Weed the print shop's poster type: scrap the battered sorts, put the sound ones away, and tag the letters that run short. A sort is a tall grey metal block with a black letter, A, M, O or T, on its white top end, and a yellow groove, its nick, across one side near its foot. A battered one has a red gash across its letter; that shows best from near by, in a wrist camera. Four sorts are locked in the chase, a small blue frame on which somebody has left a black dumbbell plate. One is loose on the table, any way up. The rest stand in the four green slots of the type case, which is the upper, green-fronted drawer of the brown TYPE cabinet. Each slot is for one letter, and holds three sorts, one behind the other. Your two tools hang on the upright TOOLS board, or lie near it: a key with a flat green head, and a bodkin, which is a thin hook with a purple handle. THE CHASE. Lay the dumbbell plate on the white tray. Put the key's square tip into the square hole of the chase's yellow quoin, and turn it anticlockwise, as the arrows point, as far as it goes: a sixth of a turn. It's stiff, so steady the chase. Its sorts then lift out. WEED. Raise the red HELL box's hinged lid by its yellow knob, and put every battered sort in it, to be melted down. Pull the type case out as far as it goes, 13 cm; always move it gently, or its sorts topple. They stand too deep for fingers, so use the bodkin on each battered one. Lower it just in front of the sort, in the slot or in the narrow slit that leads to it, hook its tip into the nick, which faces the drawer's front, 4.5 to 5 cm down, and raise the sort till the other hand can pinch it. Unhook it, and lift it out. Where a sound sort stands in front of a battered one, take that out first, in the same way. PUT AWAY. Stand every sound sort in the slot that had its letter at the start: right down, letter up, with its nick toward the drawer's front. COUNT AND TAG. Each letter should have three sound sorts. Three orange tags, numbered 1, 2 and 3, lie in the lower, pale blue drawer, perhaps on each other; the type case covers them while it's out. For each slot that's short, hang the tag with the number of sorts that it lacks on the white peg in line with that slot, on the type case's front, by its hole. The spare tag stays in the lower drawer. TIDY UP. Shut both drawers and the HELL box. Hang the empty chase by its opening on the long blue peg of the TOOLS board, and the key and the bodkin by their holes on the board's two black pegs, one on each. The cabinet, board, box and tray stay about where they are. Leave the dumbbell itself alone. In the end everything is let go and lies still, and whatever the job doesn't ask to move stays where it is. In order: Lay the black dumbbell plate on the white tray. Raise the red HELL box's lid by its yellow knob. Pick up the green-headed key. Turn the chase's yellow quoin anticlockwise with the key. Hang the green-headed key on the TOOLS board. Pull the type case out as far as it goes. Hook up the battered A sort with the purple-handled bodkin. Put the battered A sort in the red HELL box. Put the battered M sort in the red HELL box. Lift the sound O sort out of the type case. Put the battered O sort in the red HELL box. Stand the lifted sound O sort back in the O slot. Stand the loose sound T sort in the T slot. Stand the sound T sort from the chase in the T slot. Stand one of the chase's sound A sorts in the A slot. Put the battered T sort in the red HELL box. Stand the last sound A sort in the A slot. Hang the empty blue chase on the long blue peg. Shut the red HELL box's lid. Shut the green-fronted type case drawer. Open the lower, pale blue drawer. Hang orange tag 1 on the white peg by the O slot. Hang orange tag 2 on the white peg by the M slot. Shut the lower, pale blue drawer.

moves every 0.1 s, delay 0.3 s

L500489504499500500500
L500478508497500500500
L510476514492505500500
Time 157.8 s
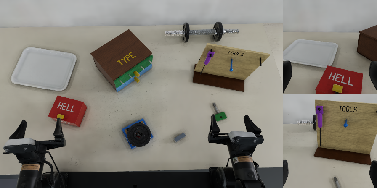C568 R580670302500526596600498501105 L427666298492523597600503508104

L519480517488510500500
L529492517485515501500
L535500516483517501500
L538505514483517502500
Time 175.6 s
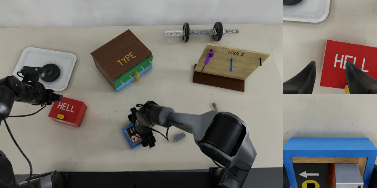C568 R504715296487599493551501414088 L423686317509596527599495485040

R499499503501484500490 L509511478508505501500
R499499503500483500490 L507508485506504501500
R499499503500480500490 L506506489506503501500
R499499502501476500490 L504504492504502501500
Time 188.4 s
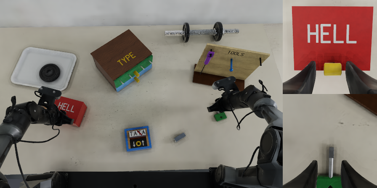C568 R587706324489597523593502536030 L429697308505597523597501474040

L502503499500500499472
L501502499500500499485
L500502499500500499491
L500502499500501500491
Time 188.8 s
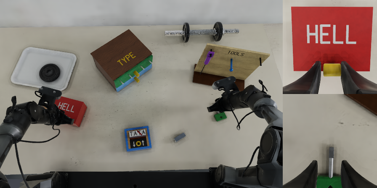C568 R587706324489597523593502536030 L430697308506597523597501474022

L500502499500500500491
L501495501
L501487503
L503479507498500500490
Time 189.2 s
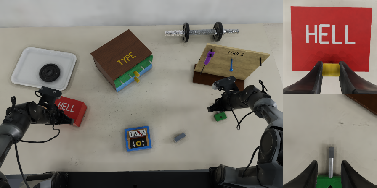C568 R587706324489597523593502536030 L430697308506597524597501474022

L504471511
L505468516499500501490
L506469518
L507472522499499501490
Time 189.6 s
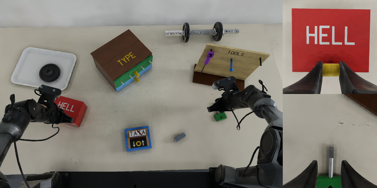C568 R587706324489597523593502536030 L430692310506597522596500473022

L507476523498500501490
L507481524
L507485524498500501490
L505490518
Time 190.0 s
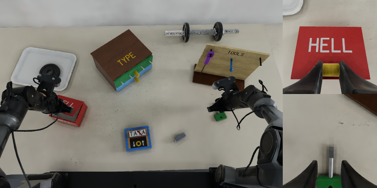C568 R587706324489597523593502536030 L432684318506598521596500473022

L504494514
L503496511497499501490
L502497510497499501490
L502497508497499501490
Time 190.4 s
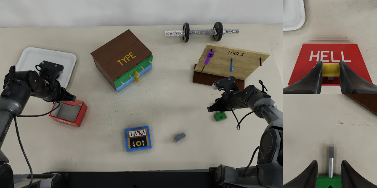C568 R587706324489597523593502536030 L434681324506598521596500473022

L501498505
L501498505
L501499505
L501499506
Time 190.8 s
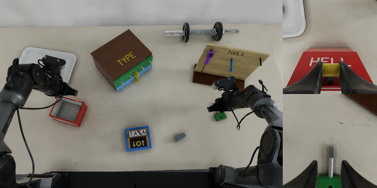C568 R587706324489597523593502536030 L435680328506598520596500473022

L500498503
L499498500
L498498499
L498498498
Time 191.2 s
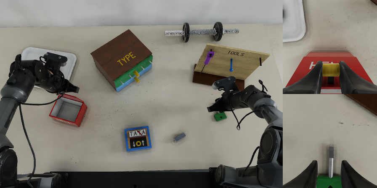C568 R587706324489597523593502536030 L436680331506598520596500473022

L498498498
L498498498
L498498500
hold
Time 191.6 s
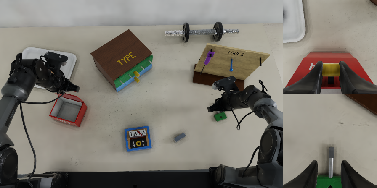C568 R587706324489597523593502536030 L436680330505598518596500473022

hold
hold
hold
R500499502500501500500 L500499501500500500515
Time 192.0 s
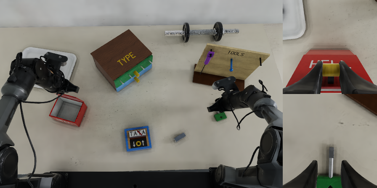C568 R587706324489597523593502536030 L436680330505598517596500473022

R499498503499502499500 L500499501500500500515
R499499503 L500499501500500500509
R500498503
R500498504 L499495498
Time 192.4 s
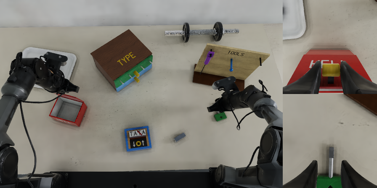C568 R587706324489597523594502535030 L436680330505598517597500474035

R500498504 L499490497
R499498504 L498488497
R499498504 L498487498
R500498503 L498489499
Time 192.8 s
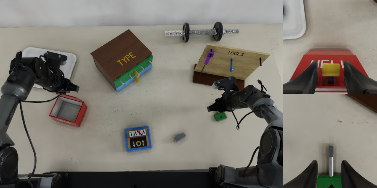C568 R587706324490597523594502533030 L436679329505599516597499474035

L499489498
L499489498
L499488498
L498487498
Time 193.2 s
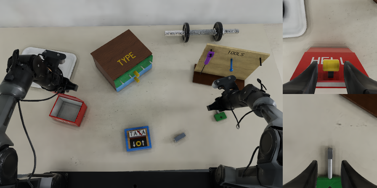C568 R587705325491597523594501534030 L435677329505599515597499474035

L498490498
L499493499
L499495499
L499495500
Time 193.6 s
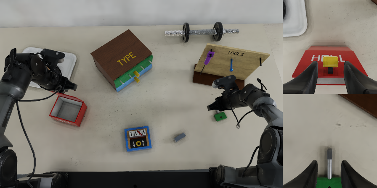C568 R587705325491597523594501534030 L435674329505599515597499474035

L499495500
L499495500
L499496500
L500498499
hold
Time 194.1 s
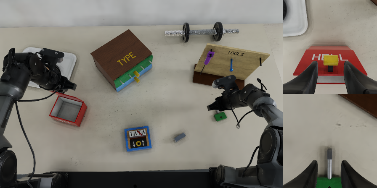C568 R587705325491597523594501534030 L435673329505599516597499474035

hold
hold
hold
R499509502
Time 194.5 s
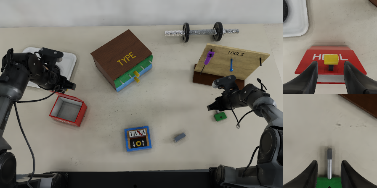C568 R587706325491597523594501534030 L435673328505598517597500474035

R498517504
R498522506
R499523507
R499519505
R499515503
R499509501
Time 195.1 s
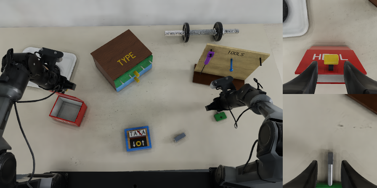C568 R586711326490597522594502534030 L435673328505598517597500474035

R499505499
R500503498
R500503498
R500503497500501500470
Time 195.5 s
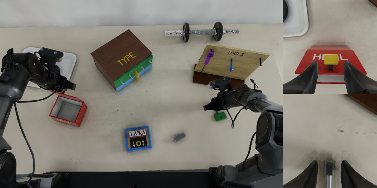C568 R586714328490597522594502534030 L435673328505598517597500474035

R500503497500501500470
R500502498500501500485
R500501498500500500494
R500501498500500500494
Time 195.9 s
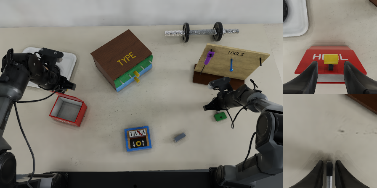C568 R586715327490597522594501534007 L435673328505598517597500474035

R500501498500500500494
R500494498
R500488499
R500480498
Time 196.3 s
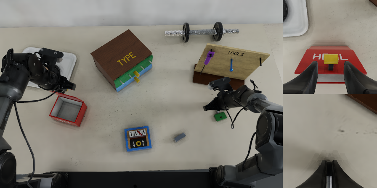C568 R586715327490597523594501534007 L435673328505598517597500474035

R500472499
R500473501
R501476504
R502483504
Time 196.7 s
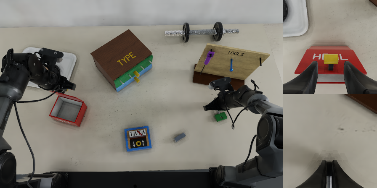C568 R586711326490597522594502533007 L435673328505598517597500474035

R502487504
R502490504
R502491505
R502491505
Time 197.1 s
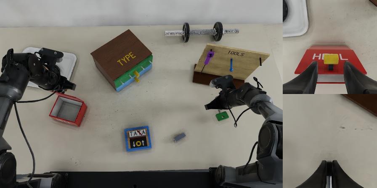C568 R585707326490597521594503534007 L435673328505598517597500474035

R502491505
R502493504
R501496502
hold
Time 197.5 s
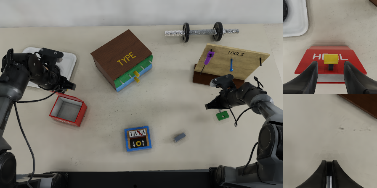C568 R586706327490597522594502534007 L435673328505598517597500474035

hold
hold
hold
hold
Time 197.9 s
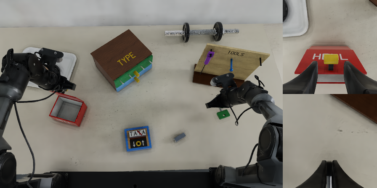C568 R585705327490597522594502535007 L435673328505598517597500474035

R491496500501504503493 L507498498505503499500
R482491499502507505493 L514497495509507498500
R471486498502511509493 L520495494514510497505
R461485496502514512493 L525494494516512496505
R465490493501512512493 L522495496513510496500
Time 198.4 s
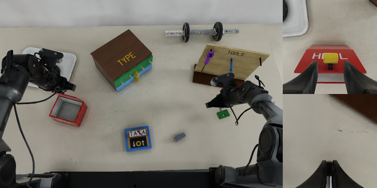C568 R583703328489596525595503531007 L437672327506597522595501470036

R464490492500513513493 L522494497513510496500
R462488493499513514493 L523493496514510496500
R467490494499512512493 L520494496513509497500
R465489493498512513493 L521494496514509497506
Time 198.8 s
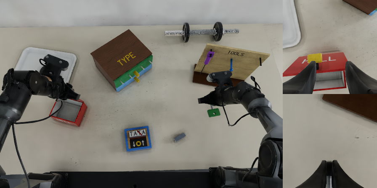C568 R572697327482594530597513518007 L443671325511593535591504459039

R463487493498512515493 L523493495515510496506
R467490493498510513493 L520494496513509496500
R466489494497510514493 L521493496513510496500
R463487494496511515493 L523492495515510497500
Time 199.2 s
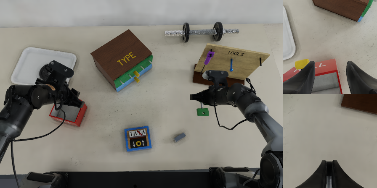C568 R561692326473591533596526505007 L449670322518586547586510450045

R468489494496509513493 L520493496513509497500
R467487496495510514493 L521492495514509497506
R463483498495510515493 L523491494515510497506
R469485499496509513493 L520492495512508497500
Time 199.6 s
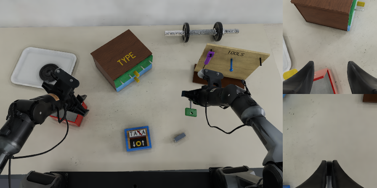C568 R552688324466588533592538495007 L455668320524580556581515443045

R467484498495509514493 L522491495513509496500
R464483497494510516493 L525490494515511496500
R470486498494508513493 L520491495513509497500
R468485498493508514493 L521491494513509497507
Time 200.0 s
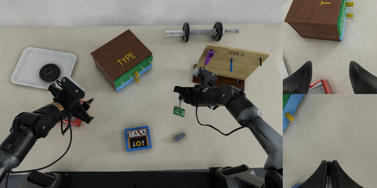C568 R542684324458585532586549484007 L461667318531571563575522438050

R464482498492509515493 L525490492515510496507
R471487498493507512493 L521491494512508497500
R469487497491508513493 L520490494512508497500
R465486497489508514493 L521490494512508497500
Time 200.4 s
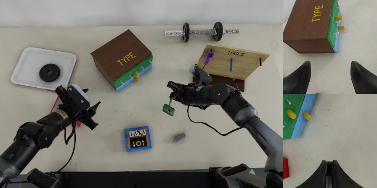C568 R530677323448579531574560471007 L469665315542559569566532432056

R472490497490506511493 L516492495510506498500
R470489497489507512493 L512493497508504499500
R465488497487507513493 L509494498506503499500
R472492498489506511493 L507495499504502499500
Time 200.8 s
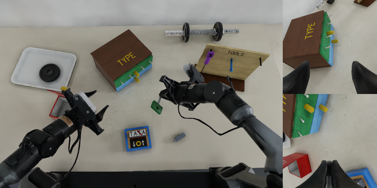C568 R522672322441575529564566460007 L475663313549551571561538430056

R472491497489506511493 L506495499504502499500
R471490497488506511493 L507495499504502498500
R472491497488505510493 L513494496507504498507
R476493498489504508493 L518492494509506498507
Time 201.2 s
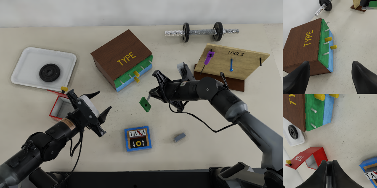C568 R512667321434571525552567448007 L477662313551548571558542430056

R485498498493503505493 L526490490513509499500
R491501498495502503493 L528490489514509498500
R495503499497501502493 L523493492512507499500
R496503500 L519495494510505499500
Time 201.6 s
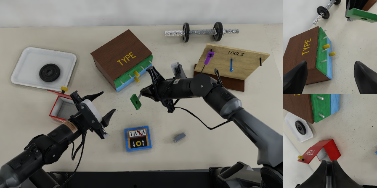C568 R506664321430568522545566440007 L482660310558540571553547430063

R497503500 L518496495508504499500
R497504500 L516497495507503500500
R497503500 L513497497506502499500
R498502500 L511498498505502500500
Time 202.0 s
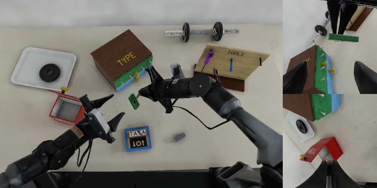C568 R505664320430568522544565438007 L490658307564531570546557432063

L507500499503501500500
L507500499503501500500
L508500499503501500500
L509499498504502500500
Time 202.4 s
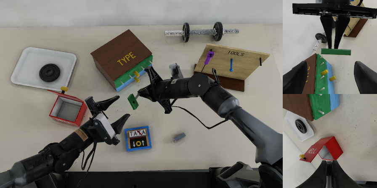C568 R505665320429568521543565437007 L493656306566526570545561435063

L509499498504502500500
L506500499
L504501500
L503502500
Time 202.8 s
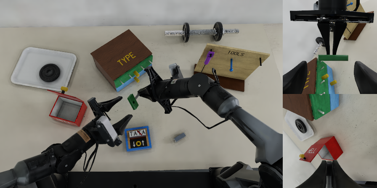C568 R505665320429568521543565437007 L496656305568523570544564436063

L503502500
L503502500
L502502501
L502501501
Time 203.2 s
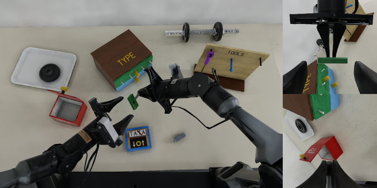C568 R505665320429568521543565437007 L496655305568523570543564437063

hold
hold
hold
hold
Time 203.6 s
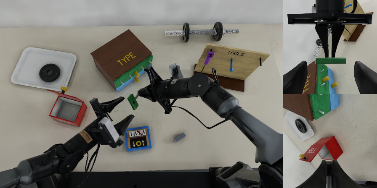C568 R505665320429568521543565437007 L496656305568523570542565437063

L503502505500498501500
L505504509
L505502510500498501500
L505500511
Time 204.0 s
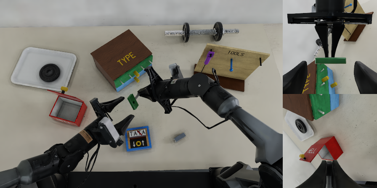C568 R505665320429568521543565437007 L497657306568524570542565437063

L506498510
L506498509
L506498509
L504497507
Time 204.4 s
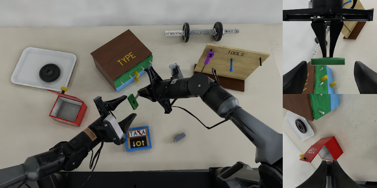C568 R505665320429568521543565437007 L499659308567525570542565436063

L504497507
L504497507
L503497506
L501497505
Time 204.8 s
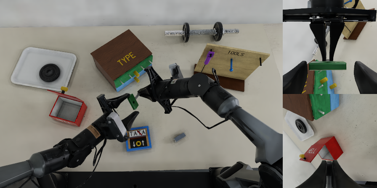C568 R505665320429568521543565437007 L500659310567525570542565436063

L500496504
L500496503
L500496503501499500473
L500496503501499500473
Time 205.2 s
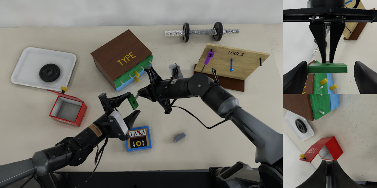C568 R505665320429568521543565437007 L501659310567525570542565436063

L500497502501499500486
L500499501500500500491
L500499501500500500491
L500499500500500500491
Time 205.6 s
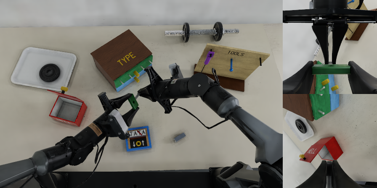C568 R505665321429568521543565438007 L501659311566525571543565437046

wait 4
R500500499500499500523
R500500499500499500523
R500500499500499500516
hold
hold
hold
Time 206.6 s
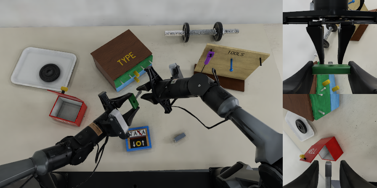C568 R505665321429567521543565438029 L501658311566524571543565438046

hold
R508493497
R516486495
R525480489
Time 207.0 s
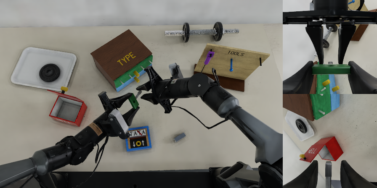C568 R505665320429567521544565438029 L501658311566524571543565438046

R531477485
R533485477501500498500
R534496470500500497500
R530503470499500497500
